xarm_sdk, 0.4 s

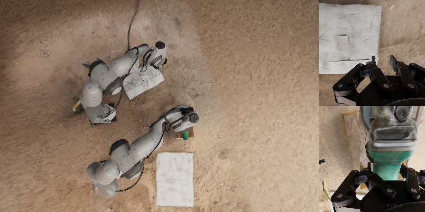R 652 -3 150, -2 -1 -100, 99 -11 -2, 65. L 571 543 134, 0 -1 -100, 94 34 0, 39. Camera 431 -49 1406, 4 18 -98, 98 -22 0
right.set_servo_cartesian([652.2, -2.9, 149.8, -178.9, 0.8, 83.6])
right.set_gripper_position(626)
left.set_servo_cartesian([570.5, 543.2, 133.9, -179.9, 0.4, 109.9])
left.set_gripper_position(375)

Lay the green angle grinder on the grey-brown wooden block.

right.set_servo_cartesian([658.9, -2.2, 144.6, -179.6, 0.4, 83.6])
right.set_gripper_position(241)
left.set_servo_cartesian([570.4, 543.2, 134.0, -179.9, 0.5, 109.9])
left.set_gripper_position(366)
